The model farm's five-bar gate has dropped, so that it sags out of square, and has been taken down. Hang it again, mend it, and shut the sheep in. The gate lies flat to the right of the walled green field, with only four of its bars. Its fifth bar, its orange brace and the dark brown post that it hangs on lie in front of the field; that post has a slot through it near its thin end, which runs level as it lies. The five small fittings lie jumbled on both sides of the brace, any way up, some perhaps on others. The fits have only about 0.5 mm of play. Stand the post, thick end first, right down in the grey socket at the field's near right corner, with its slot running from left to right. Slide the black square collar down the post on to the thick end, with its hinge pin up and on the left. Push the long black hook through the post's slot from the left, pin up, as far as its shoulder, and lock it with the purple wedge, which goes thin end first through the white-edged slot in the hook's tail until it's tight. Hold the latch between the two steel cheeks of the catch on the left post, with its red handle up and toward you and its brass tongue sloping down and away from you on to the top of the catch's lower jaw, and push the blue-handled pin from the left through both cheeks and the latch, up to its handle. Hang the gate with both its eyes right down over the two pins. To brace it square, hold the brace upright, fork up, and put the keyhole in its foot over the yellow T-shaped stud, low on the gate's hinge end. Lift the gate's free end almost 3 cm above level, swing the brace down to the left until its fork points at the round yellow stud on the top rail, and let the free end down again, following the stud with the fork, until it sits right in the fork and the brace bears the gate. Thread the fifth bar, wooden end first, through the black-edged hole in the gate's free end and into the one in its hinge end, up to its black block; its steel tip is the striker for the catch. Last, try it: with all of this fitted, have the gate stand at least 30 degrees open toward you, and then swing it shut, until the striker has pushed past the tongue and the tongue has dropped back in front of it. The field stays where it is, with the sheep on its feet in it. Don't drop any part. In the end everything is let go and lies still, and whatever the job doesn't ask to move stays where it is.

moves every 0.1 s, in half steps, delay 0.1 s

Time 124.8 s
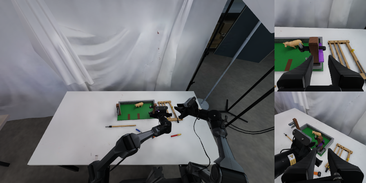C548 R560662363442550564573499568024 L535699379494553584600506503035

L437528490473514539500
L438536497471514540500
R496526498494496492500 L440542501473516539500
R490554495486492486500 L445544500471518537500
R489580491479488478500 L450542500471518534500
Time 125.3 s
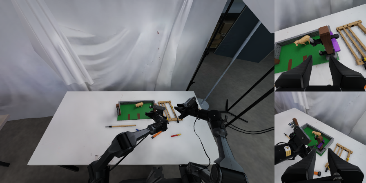C548 R560663363442551563573499569024 L526704377489564576595530489036

R488598486474484475500 L457538499472518529500
R493590488475488477500 L465530498477514522500
R496592485477486475500 L465530496477516519500
R496594483477486472500 L462532495476518521500
R499580483481488477500 L468528496479514518500
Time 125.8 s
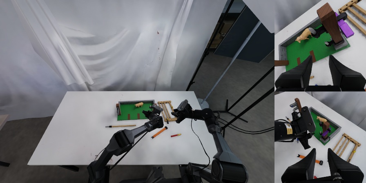C548 R557679360445569546563498578024 L518710376484574565584545469036

R502584480480486473500 L468530496477516519500
R502590477480484470500 L465532493474520519500
R503574482484488474500 L471528493479516515500
R506576479484486472500 L467528491476518515500
R506582476483482467500 L468528490473522515500
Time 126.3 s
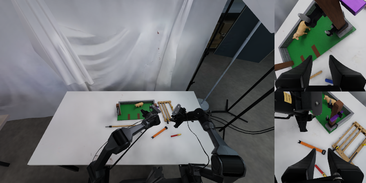C548 R556691356453582533555498584024 L512715375482580557572550452036

R508592469482476463505 L463532487470528517500
R513594468481474461505 L462534485467532517500
R515588469482474460500 L463534484468534514500
R517582470485472460500 L467532483468534514500
R518578472488472461500 L469530482468536511500
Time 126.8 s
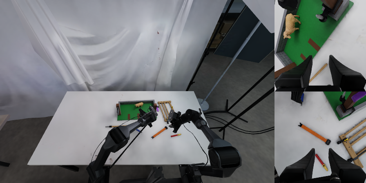C548 R557707351469594516538497592028 L506720372482588544553546429036

R521574472488470461500 L469530479468536509500
R521568475491468461500 L468528477470536507500
R522564476492466462500 L471526478470538505500
R523560481493466464500 L474526478470538502500
R524556482495466463500 L476524478470540499500
